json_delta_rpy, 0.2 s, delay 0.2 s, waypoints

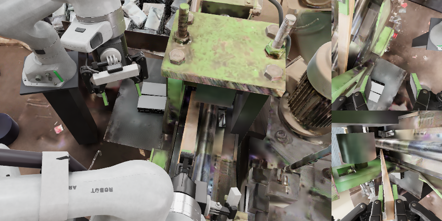R 427 -274 338, 27 77 -58, -20 -55 -81, 17. L 294 -125 409, 6 -34 -94, -98 -18 0, 74. Camera 347 -490 974, 7 48 -87, 99 -14 0

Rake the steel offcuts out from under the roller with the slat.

{"right": {"position": {"x": -1.0, "y": 0.2, "z": -3.0}, "rotation": {"roll": 0.9, "pitch": -0.3, "yaw": -0.1}, "grip": 0.00}, "left": {"position": {"x": -0.1, "y": 0.5, "z": -0.1}, "rotation": {"roll": -0.2, "pitch": -0.2, "yaw": 0.4}}}
